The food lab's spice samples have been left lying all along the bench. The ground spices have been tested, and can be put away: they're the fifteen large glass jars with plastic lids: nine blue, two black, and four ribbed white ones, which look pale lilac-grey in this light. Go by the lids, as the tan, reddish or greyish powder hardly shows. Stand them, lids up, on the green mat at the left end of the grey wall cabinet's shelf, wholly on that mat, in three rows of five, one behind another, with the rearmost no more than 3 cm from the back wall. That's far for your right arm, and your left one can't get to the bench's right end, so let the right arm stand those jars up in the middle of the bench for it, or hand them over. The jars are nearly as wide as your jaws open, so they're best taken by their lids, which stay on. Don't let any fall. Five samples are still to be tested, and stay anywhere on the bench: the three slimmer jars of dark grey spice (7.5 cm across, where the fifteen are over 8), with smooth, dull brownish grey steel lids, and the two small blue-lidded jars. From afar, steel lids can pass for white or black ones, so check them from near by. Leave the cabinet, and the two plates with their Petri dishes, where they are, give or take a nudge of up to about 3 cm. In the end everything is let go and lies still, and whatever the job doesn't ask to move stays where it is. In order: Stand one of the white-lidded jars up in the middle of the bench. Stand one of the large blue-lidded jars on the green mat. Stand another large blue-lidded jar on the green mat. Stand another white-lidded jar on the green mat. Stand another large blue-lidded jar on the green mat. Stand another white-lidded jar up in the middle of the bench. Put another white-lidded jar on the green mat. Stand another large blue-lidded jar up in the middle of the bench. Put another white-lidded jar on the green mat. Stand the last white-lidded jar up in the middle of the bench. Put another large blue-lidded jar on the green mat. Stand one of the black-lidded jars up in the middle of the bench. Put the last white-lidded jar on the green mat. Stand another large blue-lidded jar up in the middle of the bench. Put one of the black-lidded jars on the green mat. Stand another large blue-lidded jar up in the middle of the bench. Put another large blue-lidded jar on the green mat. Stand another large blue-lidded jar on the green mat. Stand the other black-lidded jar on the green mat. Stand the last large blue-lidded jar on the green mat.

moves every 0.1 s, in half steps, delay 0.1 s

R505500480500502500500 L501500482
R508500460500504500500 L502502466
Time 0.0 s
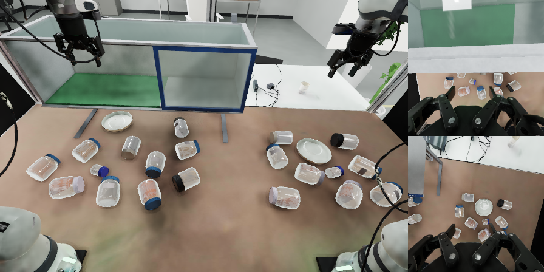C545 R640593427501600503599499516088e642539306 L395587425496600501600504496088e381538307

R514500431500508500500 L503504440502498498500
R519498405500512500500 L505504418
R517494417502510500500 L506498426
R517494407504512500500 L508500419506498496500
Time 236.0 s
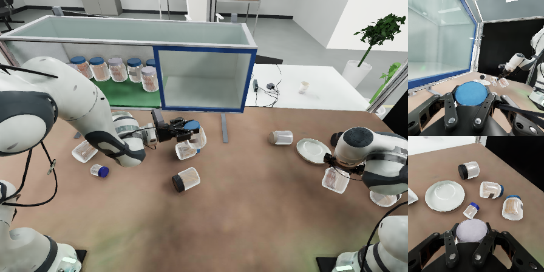C545 R660674378547584528574480436073e640535281 L497642409594500534534484407071e411548315

R442474573504498492490 L448426495505492482490
R436480576502496492490 L444422493507492482490
R434484578500496492490 L442420493507490482490
R427482584499496490490 L436416494507490480490
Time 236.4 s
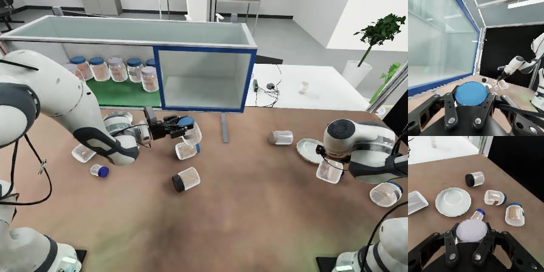C545 R654669387552580531574475438073e639535285 L491637410592497538537482409071e406545314

R434486572500498494490 L446426493507492482490
R426486572500498494490 L444422493507492482490
R424486572502496494490 L442420493507490482490
R416482577504494492490 L436416494507488480490
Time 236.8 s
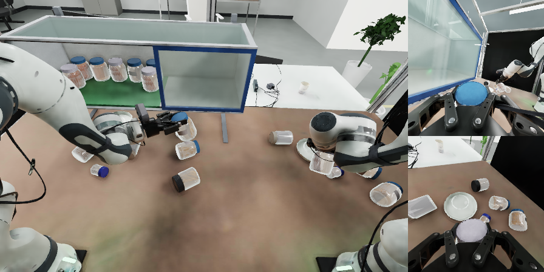C545 R647666397556576532574471440073e637536292 L484631411590493542540481410071e399542312

R425486562502496494490 L446426493507490482490
R419488561504496494490 L444426493507490484490
R413488559506494494490 L442424495507490484490
R403486563508492494490 L436422498505488484490
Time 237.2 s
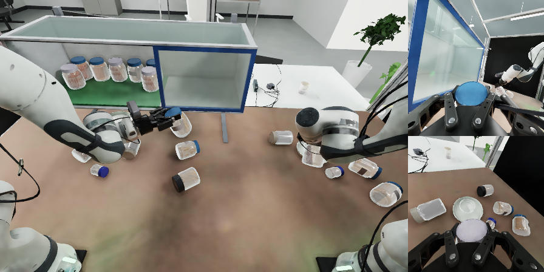C545 R638663404559573535575468442073e636537298 L478625411588488546543480412071e392539309

R417488553506492496490 L446430497505490486490
R413490549510490495490 L442430497505488486490
R408490547512488495490 L438430499505488486490
R396486548516486493490 L432428504505486486490
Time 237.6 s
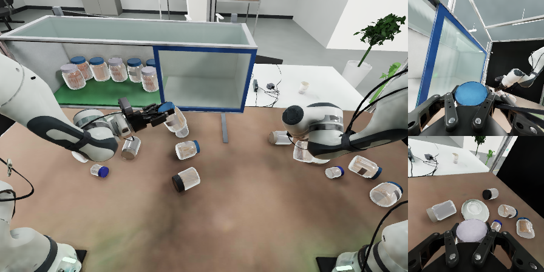C545 R628661410559570539576467444073e634538303 L471619412585485550546479414071e384538306

R412488541514488493490 L444436501505488488490
R406490535516486495490 L442434503505488490490
R400492532518484497490 L440434505507486490490
R389492528520482497490 L433432512507484490490
